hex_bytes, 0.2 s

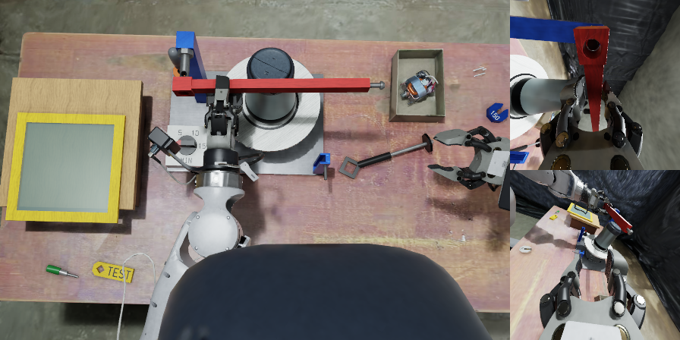R 301 780 165, -99 6 14, 9 -44 89, 44. L -53 765 275, 2 2 100, -8 -100 2, 26. Camera 1067, 0 98 17, 100 0 0

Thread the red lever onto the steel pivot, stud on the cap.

800800800800800800A0180480483F800800800FFF
